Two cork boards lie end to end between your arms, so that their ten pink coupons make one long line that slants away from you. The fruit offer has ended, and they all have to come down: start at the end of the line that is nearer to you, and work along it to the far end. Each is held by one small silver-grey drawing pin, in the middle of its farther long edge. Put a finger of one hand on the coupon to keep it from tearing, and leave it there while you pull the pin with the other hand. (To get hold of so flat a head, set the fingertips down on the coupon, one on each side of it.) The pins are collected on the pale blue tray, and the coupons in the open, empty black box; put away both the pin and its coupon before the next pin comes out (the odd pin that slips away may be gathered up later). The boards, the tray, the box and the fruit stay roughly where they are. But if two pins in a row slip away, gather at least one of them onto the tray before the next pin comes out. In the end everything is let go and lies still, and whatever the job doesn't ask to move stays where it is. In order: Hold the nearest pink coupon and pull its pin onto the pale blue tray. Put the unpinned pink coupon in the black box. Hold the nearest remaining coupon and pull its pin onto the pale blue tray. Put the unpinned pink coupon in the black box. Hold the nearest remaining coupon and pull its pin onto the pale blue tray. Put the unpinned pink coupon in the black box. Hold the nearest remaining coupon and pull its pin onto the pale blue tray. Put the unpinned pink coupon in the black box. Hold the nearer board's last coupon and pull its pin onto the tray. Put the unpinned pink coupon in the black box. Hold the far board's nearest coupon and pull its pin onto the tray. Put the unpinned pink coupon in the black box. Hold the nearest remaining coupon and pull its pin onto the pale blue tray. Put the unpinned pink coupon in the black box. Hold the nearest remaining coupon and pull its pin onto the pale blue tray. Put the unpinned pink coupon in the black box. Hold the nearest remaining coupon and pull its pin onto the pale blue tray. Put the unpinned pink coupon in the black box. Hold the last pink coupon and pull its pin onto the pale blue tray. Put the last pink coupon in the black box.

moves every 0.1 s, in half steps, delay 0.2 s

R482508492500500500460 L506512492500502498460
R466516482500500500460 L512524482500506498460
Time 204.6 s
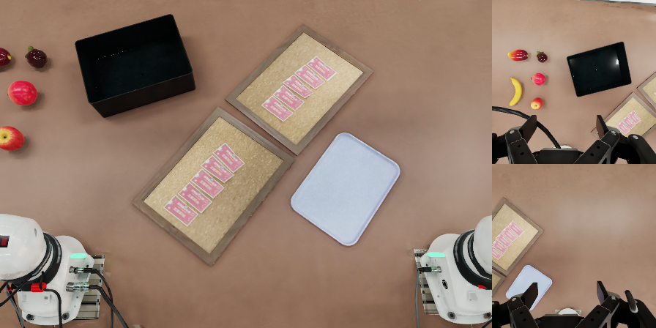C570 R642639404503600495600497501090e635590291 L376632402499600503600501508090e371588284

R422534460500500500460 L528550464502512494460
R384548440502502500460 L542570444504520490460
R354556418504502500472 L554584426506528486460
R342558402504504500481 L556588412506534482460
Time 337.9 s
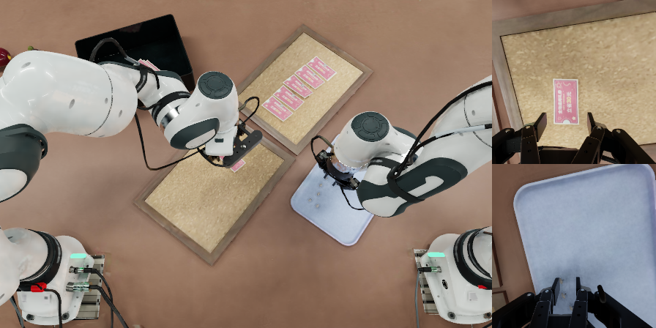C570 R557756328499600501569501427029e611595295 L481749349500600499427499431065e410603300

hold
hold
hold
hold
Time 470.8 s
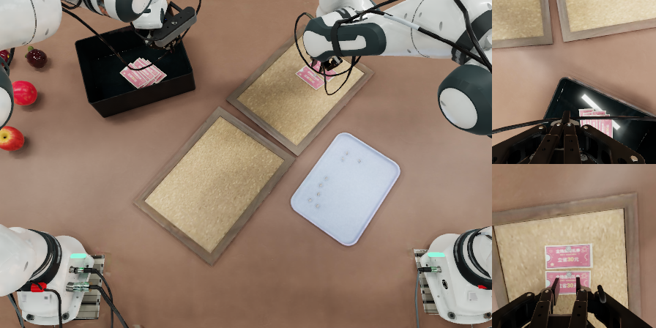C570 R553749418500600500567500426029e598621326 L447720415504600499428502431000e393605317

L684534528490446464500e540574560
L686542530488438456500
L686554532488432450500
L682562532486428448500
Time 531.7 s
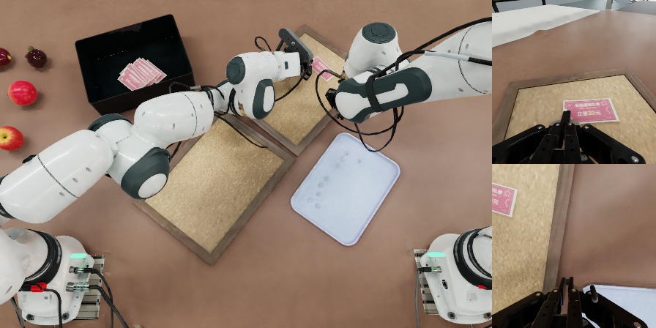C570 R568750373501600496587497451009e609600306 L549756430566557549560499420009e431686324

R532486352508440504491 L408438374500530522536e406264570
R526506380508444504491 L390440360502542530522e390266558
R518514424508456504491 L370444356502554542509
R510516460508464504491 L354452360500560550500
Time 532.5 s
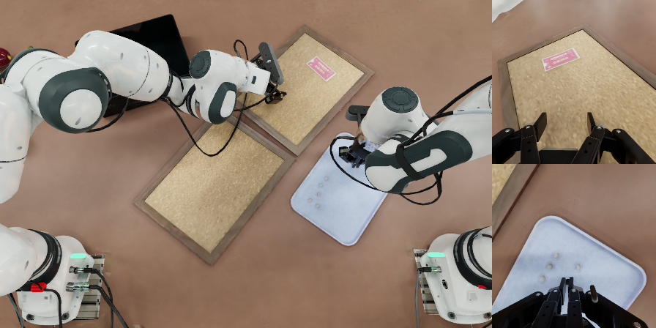C570 R576755339501600497600499492009e615593293 L522753404560576526526512404065e412640336

R492502508504492502491 L376450374508580560500
R492500508504492502491 L382450380508578558500
R492498508504492504520 L384452386510574556500
R490498510506492504520 L386454392512570552500
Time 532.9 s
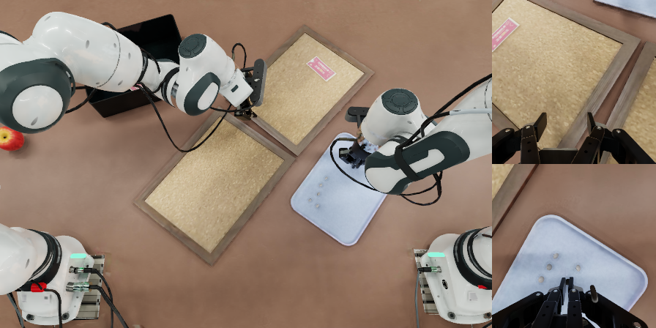C570 R576756339501600498600498493009e614593294 L502753385538592504481513403065e405621328

R490496510506494504520 L392456400512562544500
R492496510504494504510 L398458406510556538500
R492496508504494502500 L422458430510544528500
R492494508504494502500 L444460452508534520500
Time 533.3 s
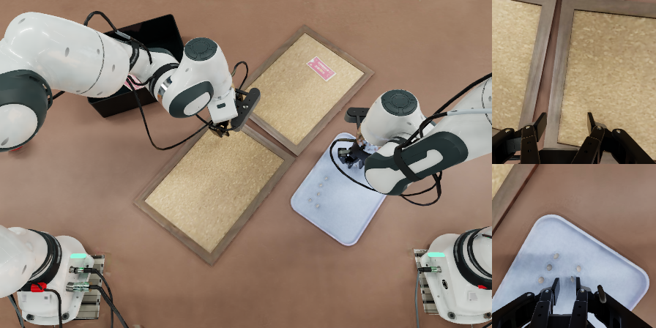C570 R576757339501600498600499494029e614594295 L482751367509600496444502417065e403609317

R494494508504496502500 L474460476508522510500
R496496506 L494464494508514504500
R498496502 L506466504508510500500
L510468506508508500500
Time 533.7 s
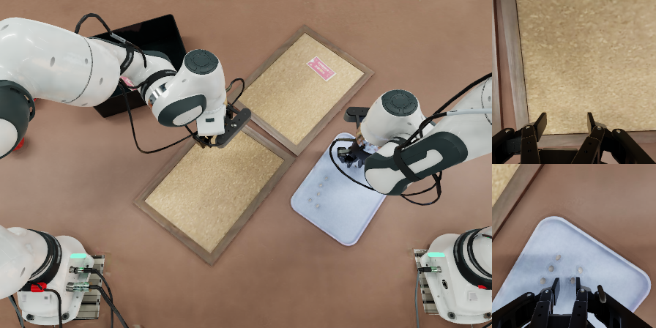C570 R575756340500600499600500495029e614594295 L474750360500600496435497424065e402605312

L512466506508508500500
L514466506508508498500
L512468504508506498500
L508476504506504500500
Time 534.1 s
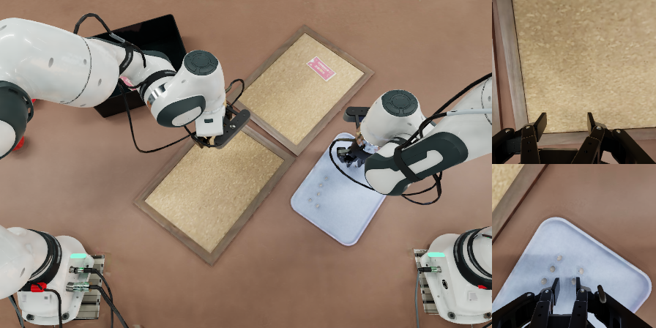C570 R575756340500600500600500496029e614594295 L474750360500600497434497425065e402604312

L500488502
hold
L498506500
L498508500
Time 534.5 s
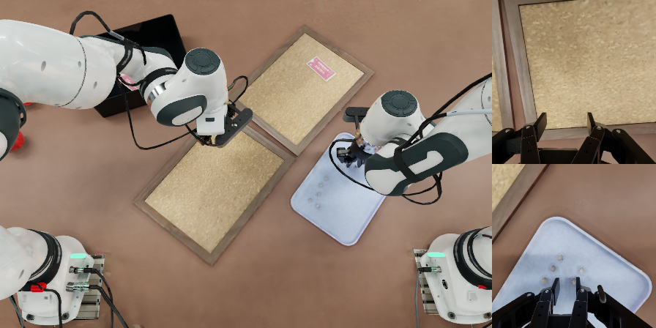C570 R575756340500600500600500497029e614594295 L475745361500600500432500427065e401602309

L502506500
L504504500
L506504502
L506504502
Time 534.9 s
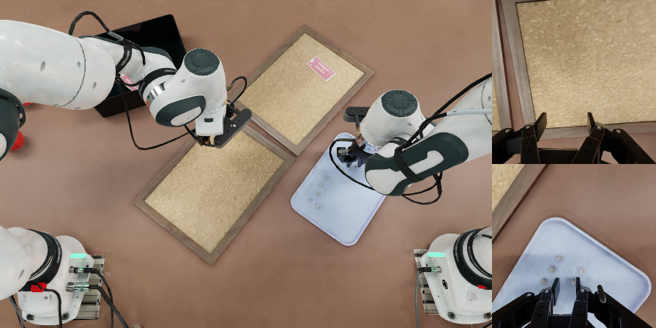C570 R575756340500600500600500496029e614594295 L474746360499600500432499427065e401602309

L506504502
L506504502
L506504502
R498478506500494500536 L506504502
R498458512500488500536 L506504502
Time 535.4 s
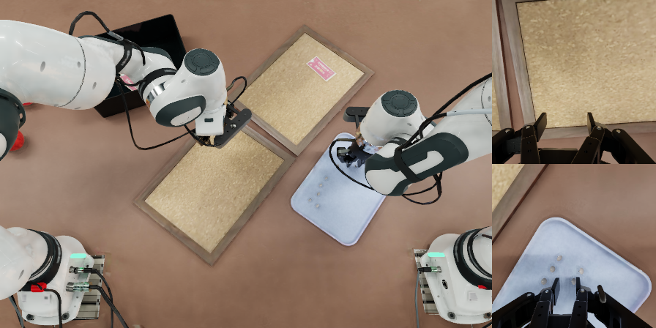C570 R575756340500600500600500496029e614593294 L474746360499600500432499427065e401602309

R490446562500476500535 L506502502
R482438608498466500522 L506502502
R474450658498452500510 L504500502
R470470686498444500500 L504498502
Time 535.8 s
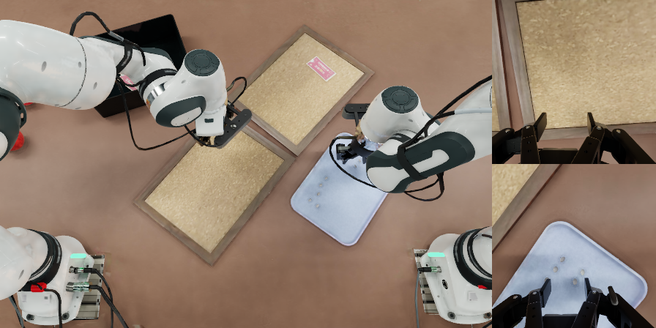C570 R574752343500600501600500502060e616593293 L474746360499600500432499426065e401603309

R468492696496438498500 L504498502
R464518698494436498500
R458536696494436496500
R450544696492438496500
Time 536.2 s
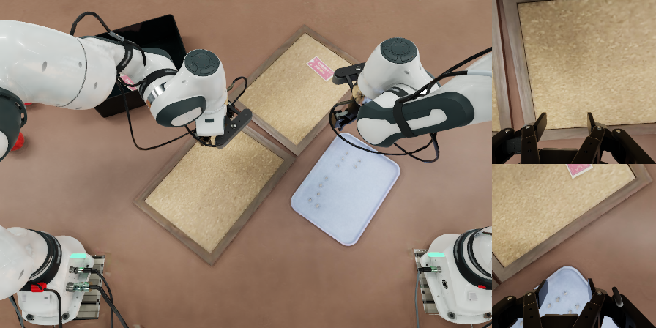C570 R571741372499600503594500534065e616595299 L475746361500600500432500426065e401603309

R444546694492444498500
R442542696490450500500
R446546680492462500500
R452552666492472502500
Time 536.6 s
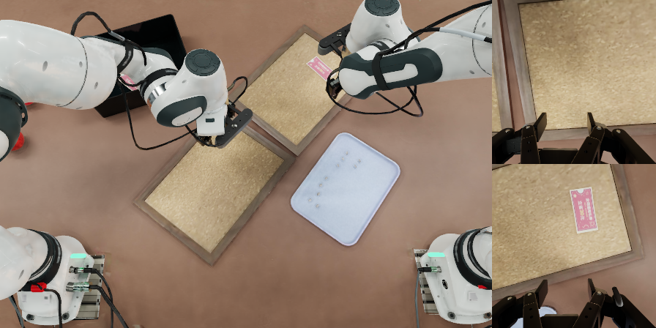C570 R566741399501600504581497559065e610604313 L475746361500600500432500426065e401603309

R460560622492482502500
R466566586492488502500
R474558548492492502500
R478546524492494502500
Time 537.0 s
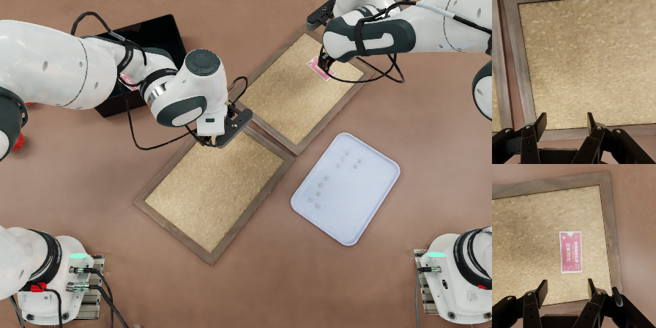C570 R563744418501600503575497566065e606614324 L475746361500600500432500426065e401603309

R484532510492494504500
R488524506492494504500
R490522504492494504500
R490524502492494504500
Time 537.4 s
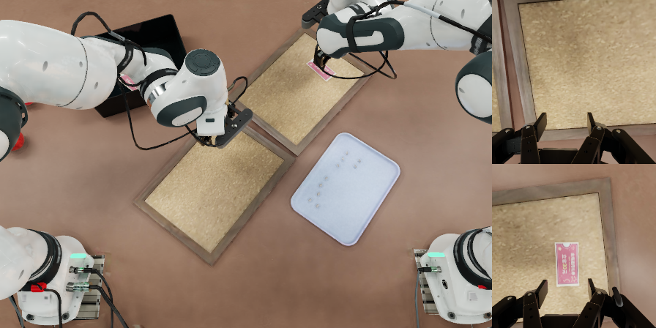C570 R561747422502600503575497566065e604619329 L475746361500600500432500426065e401603309

R492524504494496504500
R494522506
R494516504
R494508500
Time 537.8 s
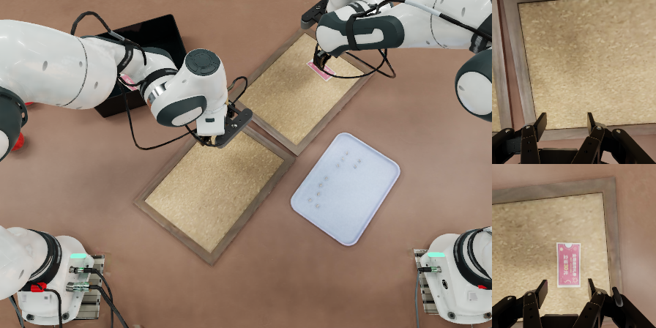C570 R561749422501600500573499568065e605620330 L475746361500600500432500426065e401603309

R494498498
R496494496
R498492496
R500494494
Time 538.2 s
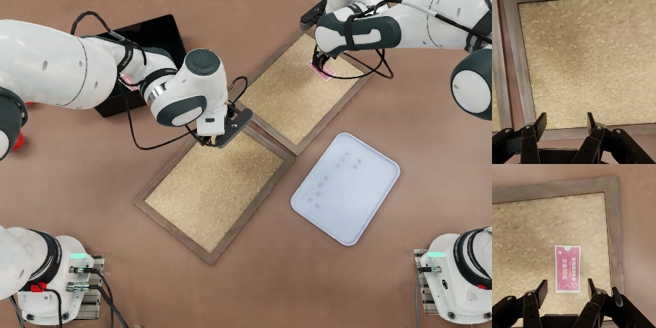C570 R560751423500600500573500568065e605622332 L475746361500600500432500426065e401603309

R500494494
R500494494
R502494494
R502494494
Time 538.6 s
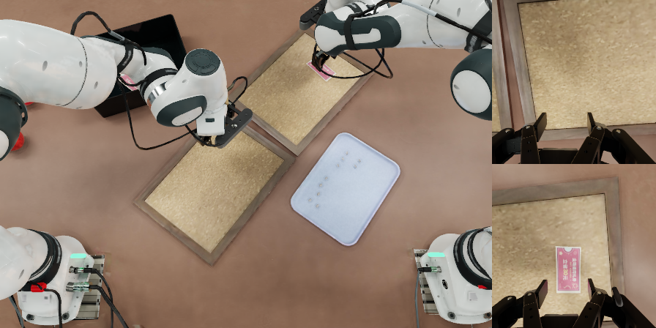C570 R560751423500600500573500568065e605622332 L475746361500600500432500426065e401603309

R502494494
R502510496
R500526498500502498500
R498538500
R496550504500504498500
R496552508
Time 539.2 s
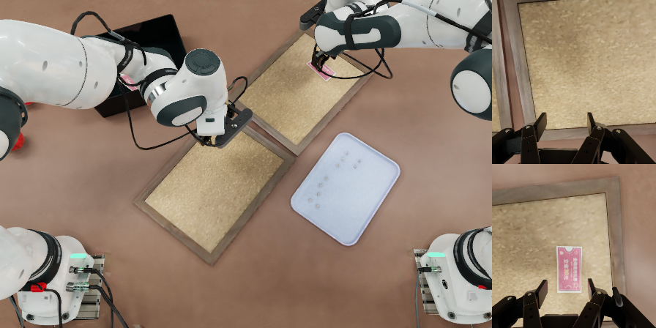C570 R559751423500600499573501568065e605622332 L475746361500600500432500426065e401603309

R496552512
R494544516504504500500
R494536520506504500500
R492528520506504500500
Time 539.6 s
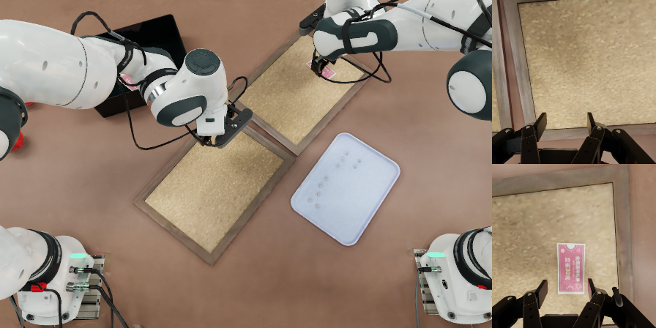C570 R560755421500600497573502568065e604624333 L475746361500600500432500426065e401603309

R492524520506504500500
R494522520504504500500
R494524518504504500500
R494524518504504500500
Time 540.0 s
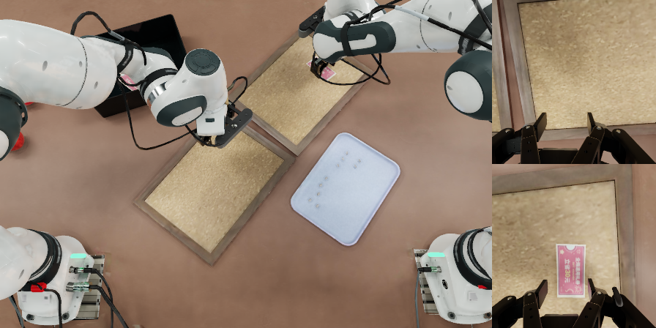C570 R560757421500600498573501568065e604625333 L475746361500600500432500426065e401603309

R494524518504504500500
R494524520504504500500
R494522520504504500500
R494520518504504500500
R496514514
R498508510
R500500504
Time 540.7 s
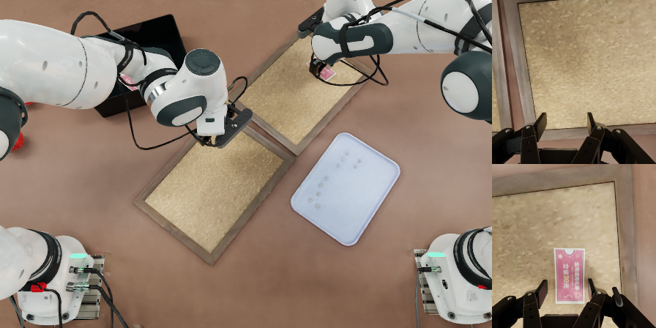C570 R559760422500600499574501567065e603627334 L475746361500600500432500426065e401603309

R500500500
hold
hold
hold
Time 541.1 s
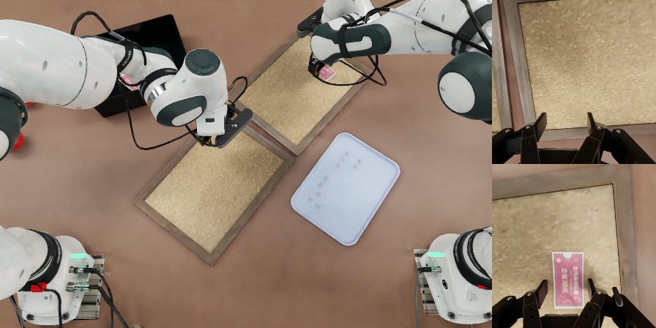C570 R559760423500600499574501567065e603628335 L475746361500600500432500426065e401603309

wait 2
R504498500
R506498500
R506498500
R506500500
R504500500
R504502500
R504500500500498500460
R504498500500498500460
R504498498500498500460
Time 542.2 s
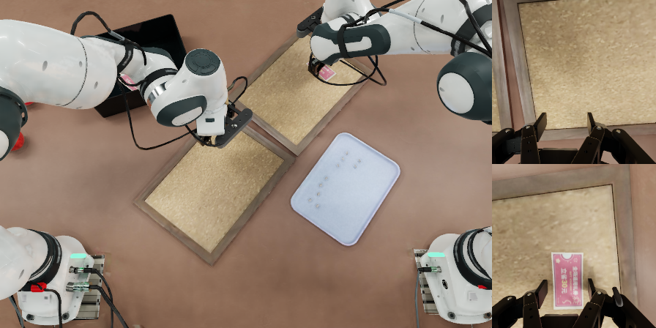C570 R559760424500600500575500567064e603628335 L475746361500600500432500426065e401603309

R506500490498498500460
R504500490498498500460
R504500490498498500460
R504500490498498500460
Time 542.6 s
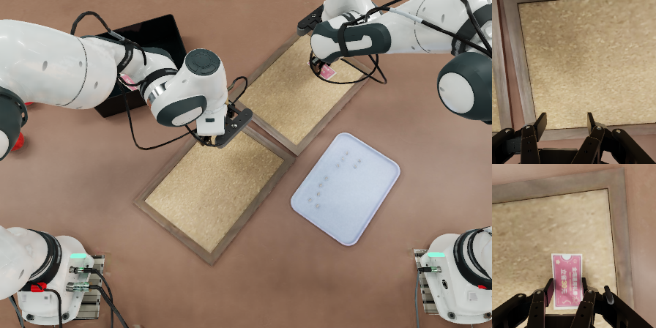C570 R559759425500600500575500566046e603628335 L475746361500600500432500426065e401603309

R504500490
R504500488
R504500490
R504500490
R504500490
R504500490
R504500490
R504500490
R504500490
R504500492
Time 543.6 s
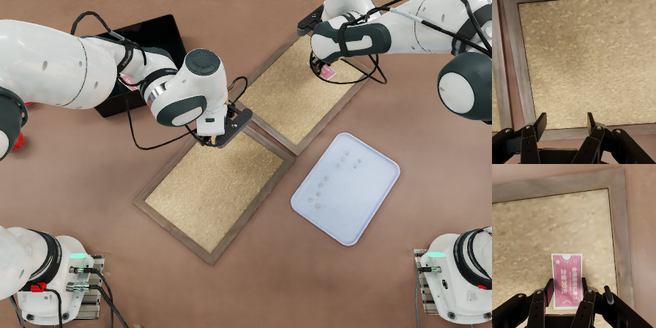C570 R559759424500600500574500567046e603628335 L475746361500600500432500426065e401603309

R502500494
R502500496
hold
hold
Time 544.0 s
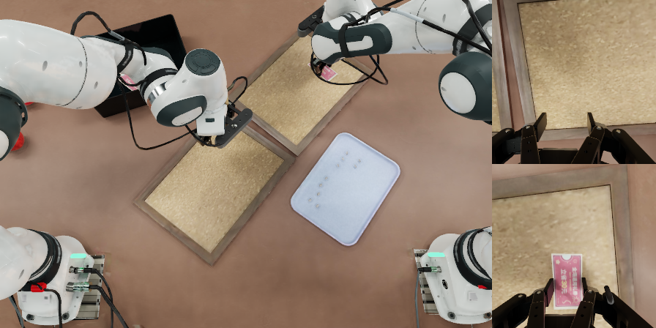C570 R559759423500600500574500567046e603627334 L475746361500600500432500426065e401603309

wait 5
R498492504
R498482506
R498470506
R498458506
R482452494
R466446482
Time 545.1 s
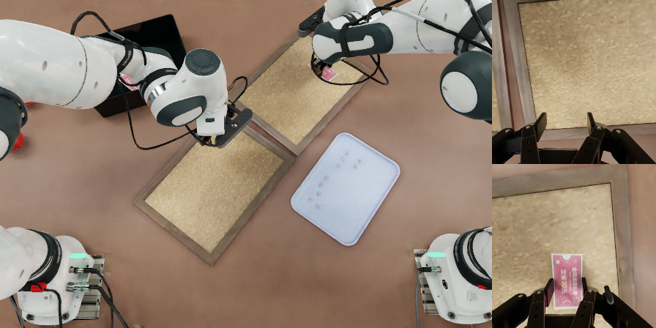C570 R560759423500600499574501567046e603626334 L475746361500600500432500426065e401603309

R436448456502498500490
R412450436502498498490
R394460420502496498490
R388466416504496496490
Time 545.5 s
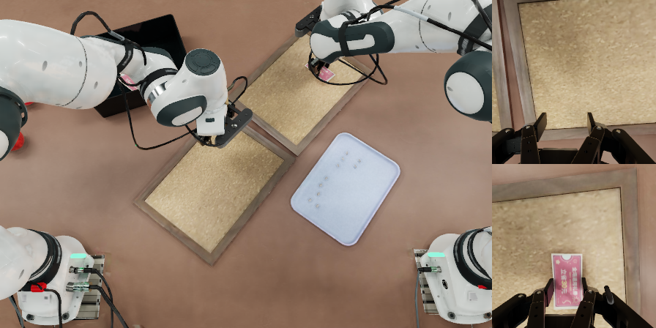C570 R555755419499600498573502568046e603624332 L475746361500600500432500426065e401603309

R390472416504496496490
R396476422506496496490
R400478430508496496490
R402480434508496496490
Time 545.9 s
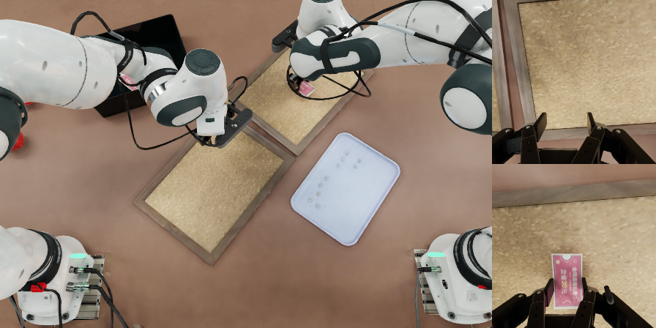C570 R537754404499600496570504571046e597621326 L475746361500600500432500426065e401603309

R416492450508498498490
R428504462508498498490
R452510486510500498490
R468516504510500500490
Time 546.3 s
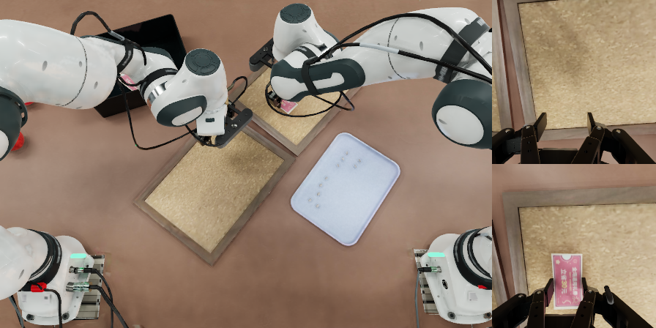C570 R523754390500600495567504574046e592621322 L475746361500600500432500426065e401603309

R478516520510502500490
R484516526510502500490
R484512528508504500490
R484508530508504500490
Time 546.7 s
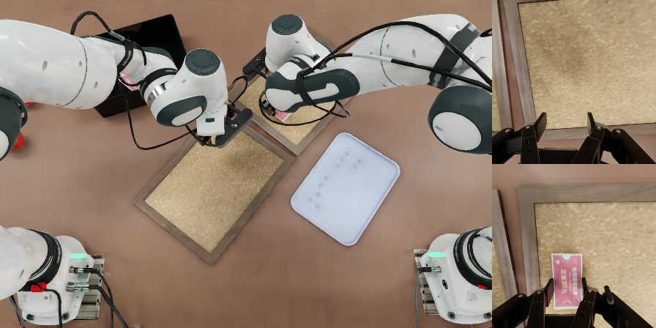C570 R520756386500600496566503575046e590621321 L475746361500600500432500426065e401603309

R482504530508504500517
R482502532510504500517
R482500532510504500517
R482498532510504500512
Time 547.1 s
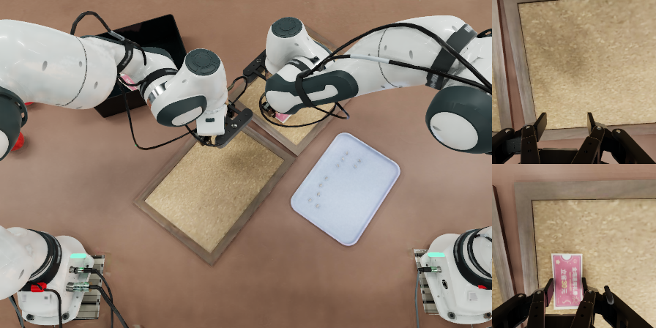C570 R520758385500600495566503575049e590622321 L475746361500600500432500426065e401603309

R482490530510504500500
R482480530508504500500
R484466526508502500500 L514500512
R486454524506502500500 L530502524
